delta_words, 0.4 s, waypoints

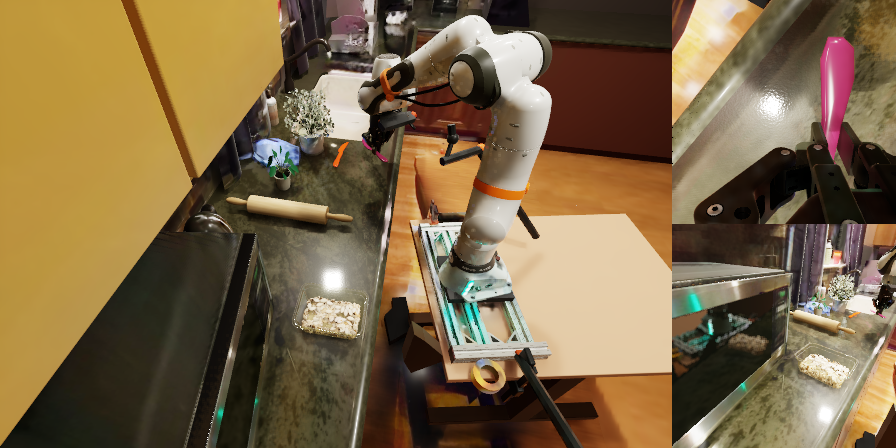R 153 782 1121, -2 100 -1, -87 -2 -49, 16. Camera 841, 0 73 69, 100 0 0

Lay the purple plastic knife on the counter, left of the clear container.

R right 4 up 23 away 4 cw 1 tipright 1 close 16
